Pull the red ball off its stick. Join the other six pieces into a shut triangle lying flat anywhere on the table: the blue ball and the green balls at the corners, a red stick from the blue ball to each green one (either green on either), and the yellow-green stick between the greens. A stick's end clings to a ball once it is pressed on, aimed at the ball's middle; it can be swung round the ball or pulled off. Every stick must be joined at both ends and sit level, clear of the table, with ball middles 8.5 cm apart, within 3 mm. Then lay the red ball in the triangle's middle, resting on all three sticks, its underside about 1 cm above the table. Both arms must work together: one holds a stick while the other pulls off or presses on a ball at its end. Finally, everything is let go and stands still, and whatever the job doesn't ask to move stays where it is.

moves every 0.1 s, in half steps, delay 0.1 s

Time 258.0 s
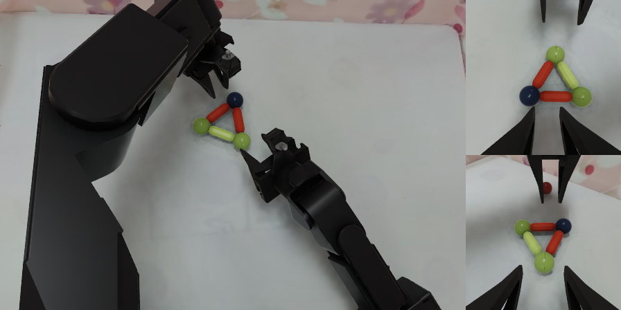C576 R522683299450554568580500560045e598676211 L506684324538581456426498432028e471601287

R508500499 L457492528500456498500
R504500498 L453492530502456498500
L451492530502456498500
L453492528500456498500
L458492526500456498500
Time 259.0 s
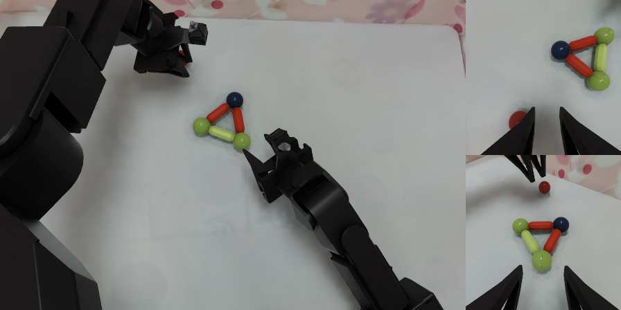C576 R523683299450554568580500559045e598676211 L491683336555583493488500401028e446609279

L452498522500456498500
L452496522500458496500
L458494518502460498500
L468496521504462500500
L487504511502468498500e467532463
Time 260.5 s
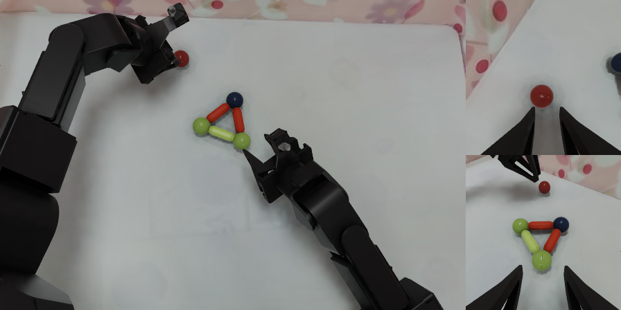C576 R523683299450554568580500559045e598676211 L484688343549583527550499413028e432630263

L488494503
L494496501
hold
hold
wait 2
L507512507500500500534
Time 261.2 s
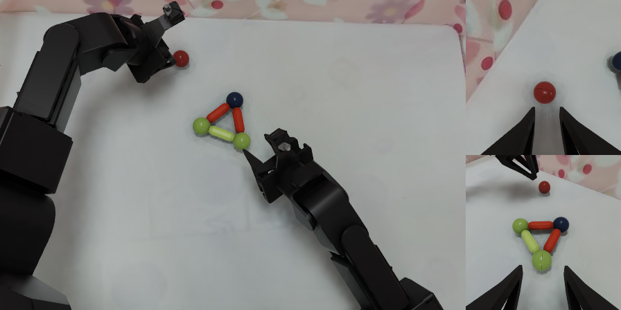C576 R523683299450554568580500559045e598676211 L483687343549583528550500414028e431630262

L515524511500500500534
L515532511498500502521
L519526512
L513522509
L509520509
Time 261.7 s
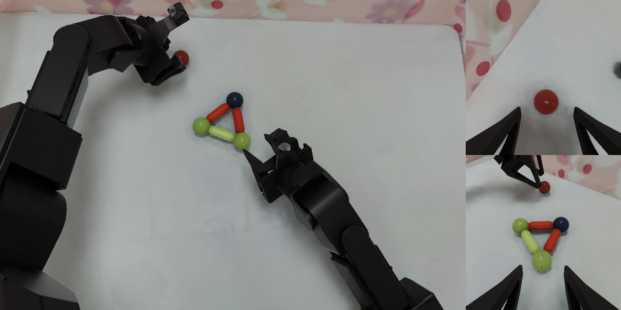C576 R523683299450554568580500559045e598676211 L486691345551581529551499414060e434630264

L506516505
L508514505
L509514507
L511518507
L512518505
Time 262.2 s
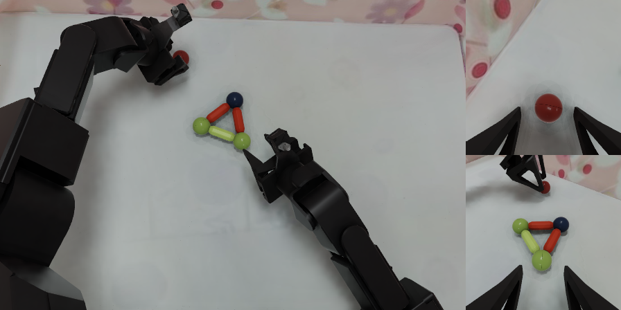C576 R523683299450554568580500559045e598676211 L487694346550581530552499414060e436630266

L506514503
L502508502
L500504502
L502504502
L502504502
L502504502
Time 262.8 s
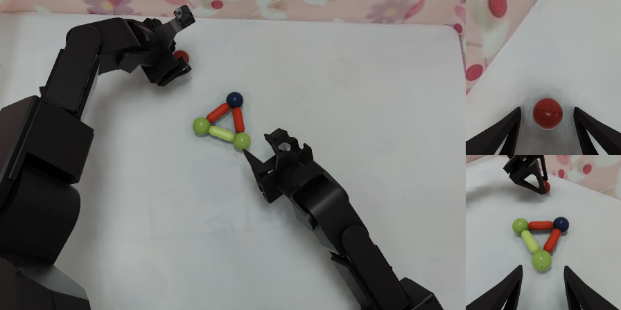C576 R523683299450554568580500559045e598676211 L488695347550581529551499414060e438630267

L504502500
hold
hold
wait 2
L500500500500500500492
L500500500500500500492
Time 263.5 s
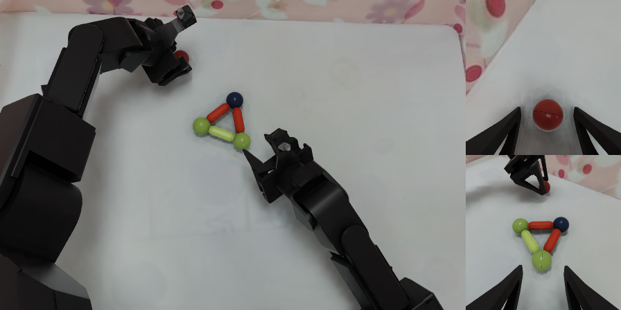C576 R523683299450554568580500559045e598676211 L488695347550582529551499414059e439630267

L500500500500500500484
L500500500500500500484
L500500500500500500484
L500500500500500500484
L500500500500500500484
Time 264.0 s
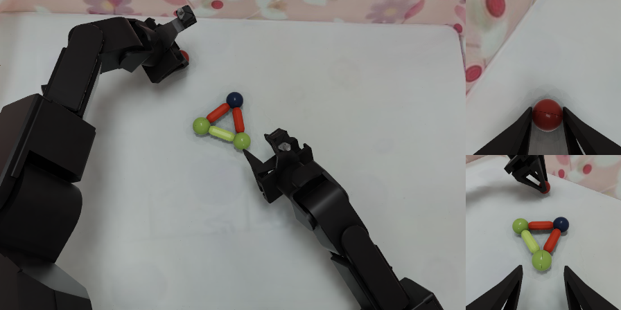C576 R523683299450554568580500559045e598676211 L488695347550582529551499414034e439630267

L500500500500500500484
L500500500500500500492
L500500500500500500492
L500500500500500500492
hold
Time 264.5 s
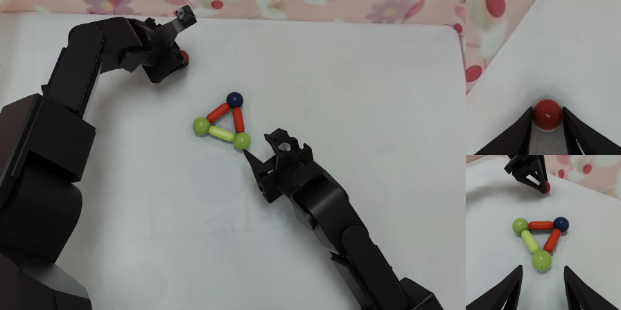C576 R523683299450554568580500559045e598676211 L488695347550582529551499414034e439630267

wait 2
L502494496500508500490
L507486491500516500490
L509472489502526502490
L513462485502534500490
L514462483502536500490
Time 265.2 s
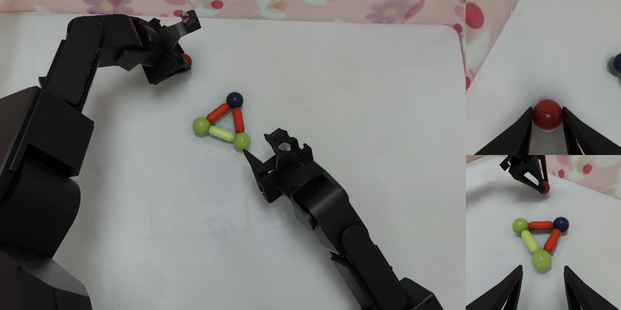C576 R523683299450554568580500559045e598676211 L490693343554582520537499407034e439626270

L514468481502536500490
L516480477500536500490
L516486477500536502490
L518490478500536502490
L520492476500538500490
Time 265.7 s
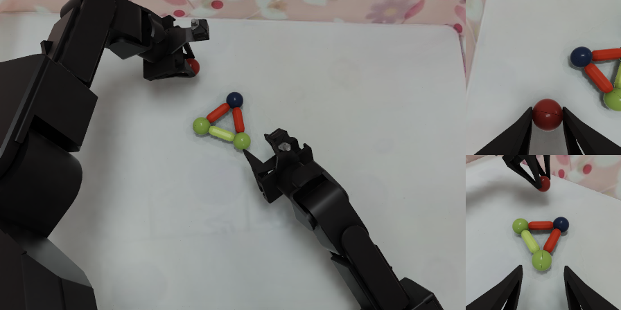C576 R523683299450554568580500559045e598676211 L494687337558582502503500400034e443617276

L520494474498538500490
L521496472500538502490
L519496472502538504490
L521496468500540502490
L527494464500542500490
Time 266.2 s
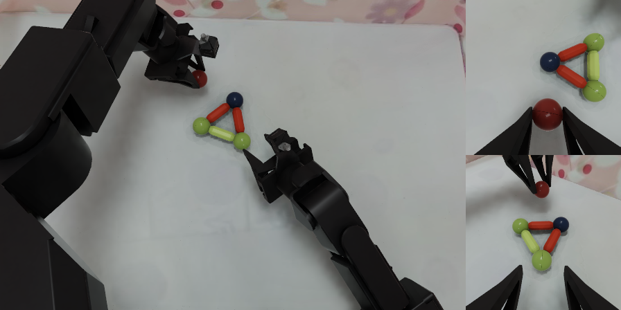C576 R523683299450554568580500559045e598676211 L497686330555582482470499404034e452608282

L533494465502544500490
L529496462500544500490e535470515
L525498462500544502490e535472513
L521498466502542504490
L527496466498536498490
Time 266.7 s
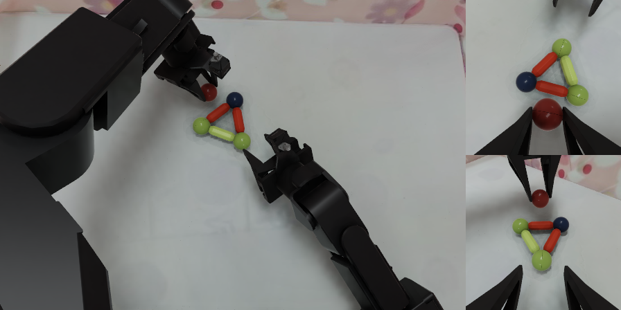C576 R523683299450554568580500559045e598676211 L502685323545582465439500421034e460601286

L521498470498530500490
L518498476500524500490
L514496481500518498490
L511496487500512498490
L507498491498508500490
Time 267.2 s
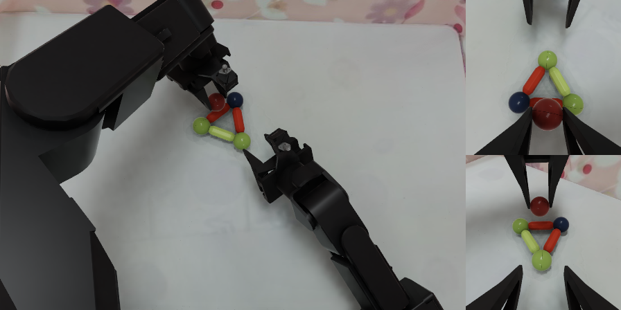C576 R523683299450554568580500559045e598676211 L505685319538582457425500434034e464599287

L509498491
L507500495
L504498496
L502498498
L502498498
hold
L502498496
hold
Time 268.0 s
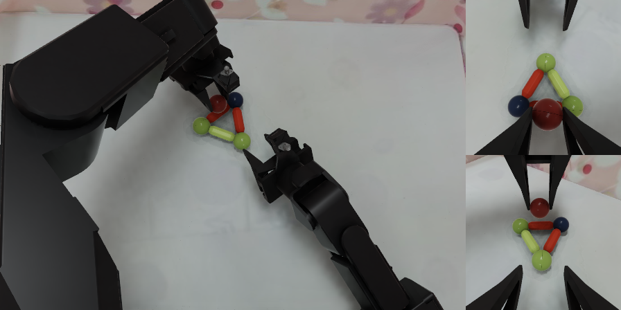C576 R523683299450554568580500559045e598676211 L506684318536582456423499436034e465598287

hold
hold
hold
L511510491
L518518481
L522520474
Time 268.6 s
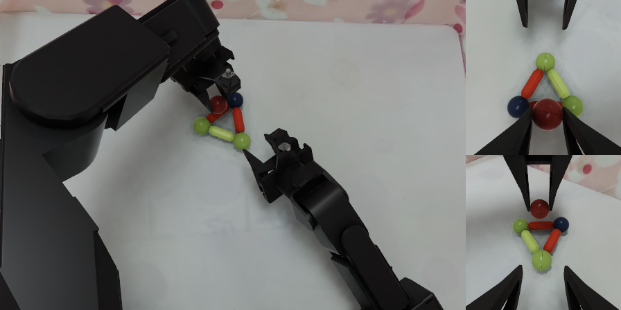C576 R523683299450554568580500559045e598676211 L507685318535583457423499437034e465598287

L522522474
L514524481
L511522485
L511518489
L511518491
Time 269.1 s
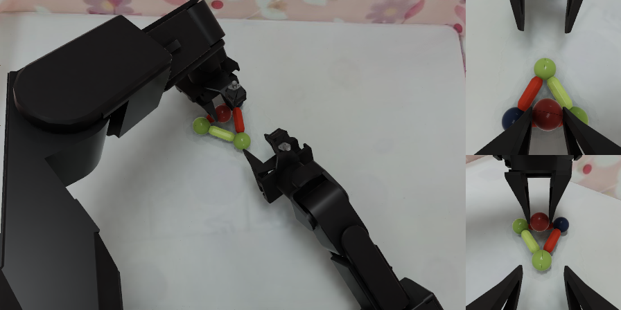C576 R523683299450554568580500559045e598676211 L509689315534583456422499437034e464601286

L508520495
L508522495
L504520498
L500514500
L500510500
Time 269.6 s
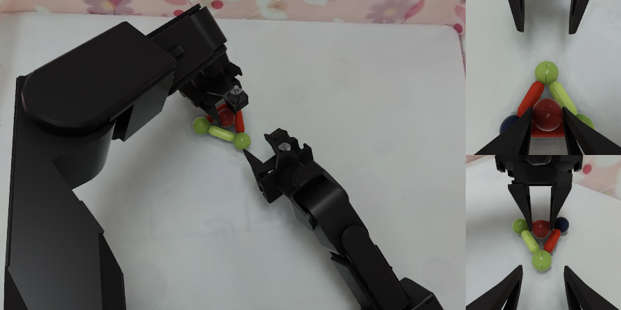C576 R523683299450554568580500559045e598676211 L510691314536582455422500437034e465603286

L500508500
L500508498
L500508498
L500508498
L500506500
hold
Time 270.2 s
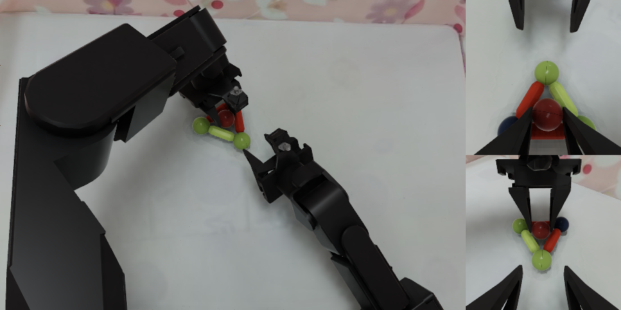C576 R523683299450554568580500559045e598676211 L510692313536582455423499437034e466604286

hold
hold
L500500500502500500514
L500500500502500500511
L500498496498500498508
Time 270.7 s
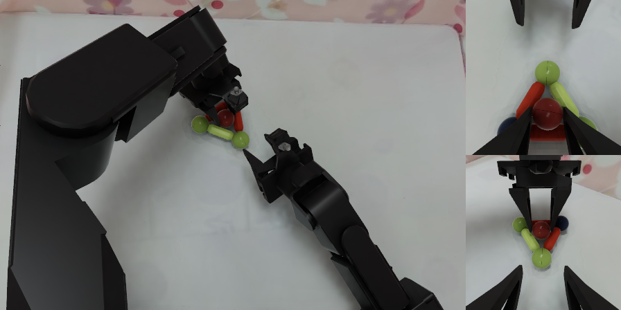C576 R523683299450554568580500559045e598676211 L510693314535583456423499436039e466604286

L502498496
hold
hold
L493476507
L489452515
L482432524
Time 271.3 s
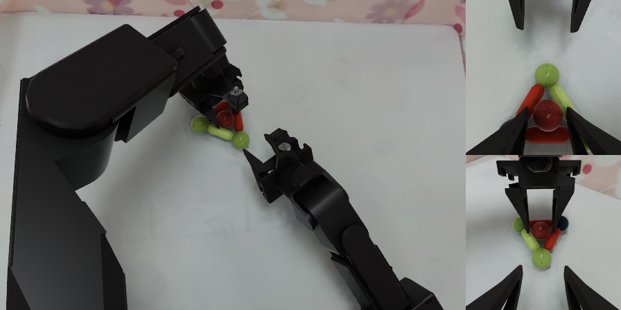C576 R523683299450554568580500559045e598676211 L510691313537581454423499436043e466603286

L477424532
L473422532
L471422530
L476452522
L485480511
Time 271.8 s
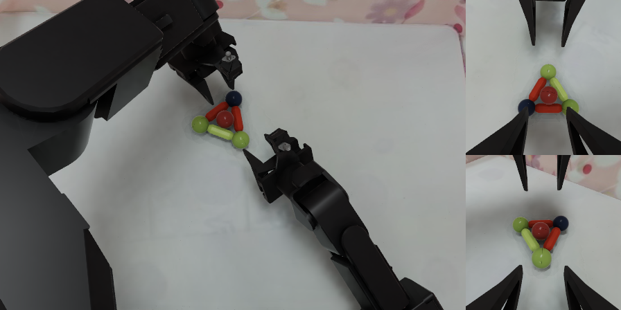C576 R523683299450554568580500559045e598676211 L507674320538581455423501436043e463592287

L492500499
L492504495
L492504497
L492504495
L494502497
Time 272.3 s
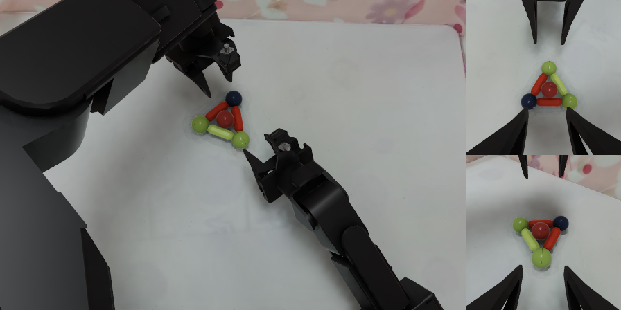C576 R523683299450554568580500559045e598676211 L506672321538582456423501436043e463590287

L496500498
hold
hold
hold
hold
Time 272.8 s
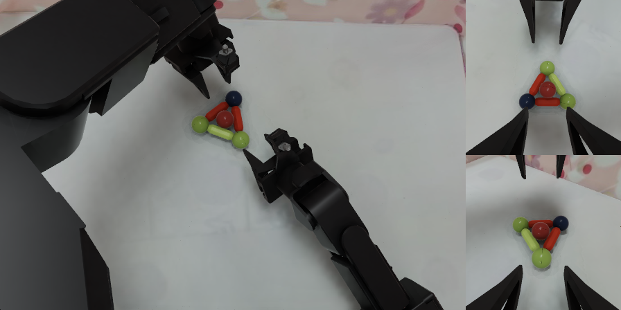C576 R523683299450554568580500559045e598676211 L505672320537582456423500436043e462590287

hold
hold
hold
hold
hold
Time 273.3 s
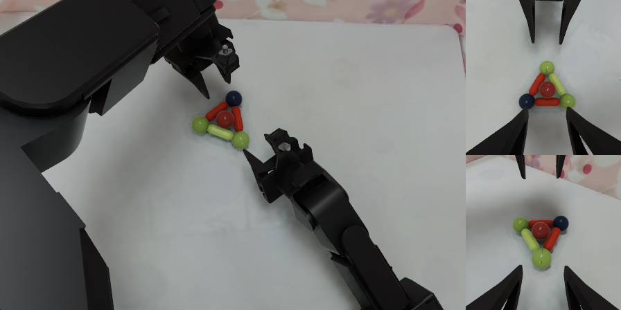C576 R523683299450554568580500559045e598676211 L505672320537582456423500436043e462590287

hold
hold
hold
hold
hold
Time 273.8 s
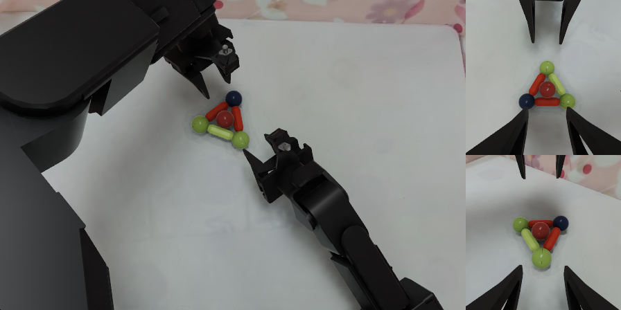C576 R523683299450554568580500559045e598676211 L505672320537582456423500436043e462590287

done
